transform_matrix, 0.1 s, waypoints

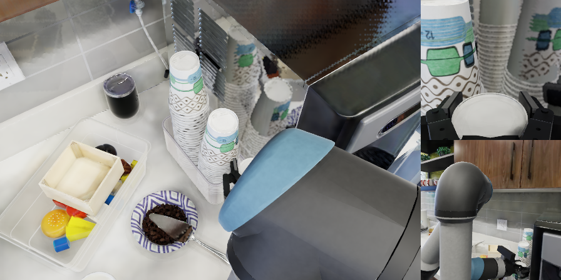R 440 -305 199, 87 -43 -26, -44 -90 -1, 54. Camera 145 -5 895, 46 -32 -83, -57 -82 0
matrix: 0.233 -0.443 0.866 0.440 -0.121 -0.897 -0.426 -0.305 0.965 -0.005 -0.262 0.199; gripper: 0.054

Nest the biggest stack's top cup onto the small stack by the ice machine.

matrix: 0.231 -0.453 0.861 0.440 -0.117 -0.892 -0.437 -0.307 0.966 0.000 -0.259 0.180
